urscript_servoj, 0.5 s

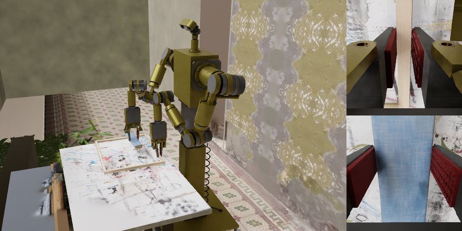R joints -61 107 -155 92 22 -118 -21, 366 -91 59, 0 -1 -100, -100 -9 0, 47. L joints -96 -107 163 -108 -2 126 13, 251 101 20, -2 0 -100, -100 -3 2, 12. Torso joints 268. Base. Camera 674 1676 859, -29 -89 -34, -95 31 0
servoj([-1.0686, 1.8589, -2.7003, 1.6020, 0.3773, -2.0527, -0.3602]) # right
rq_move(111) # right
servoj([-1.6816, -1.8716, 2.8421, -1.8779, -0.0410, 2.2048, 0.2271]) # left
rq_move(218) # left
set_torso([0.268])
set_base([0.000, 0.000, 0.0000])

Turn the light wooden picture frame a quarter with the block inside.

servoj([-1.0637, 1.8570, -2.6985, 1.6195, 0.3877, -2.0646, -0.3730]) # right
rq_move(245) # right
servoj([-1.6865, -1.8743, 2.8372, -1.8902, -0.0494, 2.2190, 0.2404]) # left
rq_move(255) # left
set_base([0.000, 0.000, 0.0002])
